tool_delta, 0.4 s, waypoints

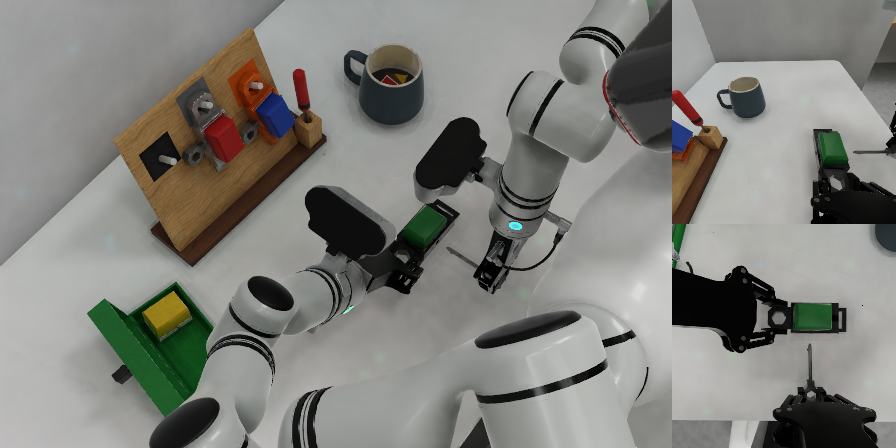R 191 1007 503, 0 100 0, 60 0 80, 20. L 79 1012 531, 44 71 55, 78 0 -63, 32. Camera 1079, 0 87 50, 100 0 0

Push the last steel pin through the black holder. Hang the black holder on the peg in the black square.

R505497505500500503489 L500500500500500500488
